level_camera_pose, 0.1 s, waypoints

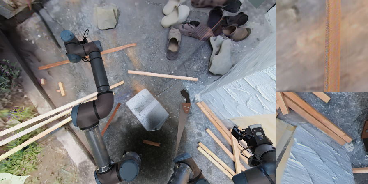R 522 802 -25, 15 87 47, -97 4 24, 87. L -441 1179 550, -2 100 7, 26 7 -96, 55. Camera 1242, 0 98 20, 100 0 0
R630700244515587547403504524087 L390795388498600507526507404055

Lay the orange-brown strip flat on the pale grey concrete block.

L392797388498600507526507404055
